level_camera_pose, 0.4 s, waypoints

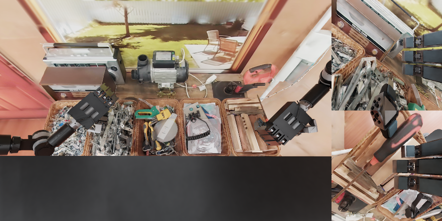R 502 712 249, 7 92 38, 99 -11 9, 17, tips -113 -65 131, -103 -103 121, -66 -105 119, -46 -126 115. L -287 691 367, -25 83 49, 15 -46 87, 46, tips -113 64 132, -111 115 132, -88 136 133, -65 155 125. Base. Head 0 63. Camera 864, 1 89 45, 100 -1 0
R626678312507592538599489509017t500500500i500500500m500500500r500500500 L428673342475583549515454587046t500500500i500500500m500500500r500500500 B500500500 E500500

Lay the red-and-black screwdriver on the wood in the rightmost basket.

R626679312508592537599488509015i501501501m501501499 L428673342474583549515454587046t500501499i501499500m501499500r501499500 E500499
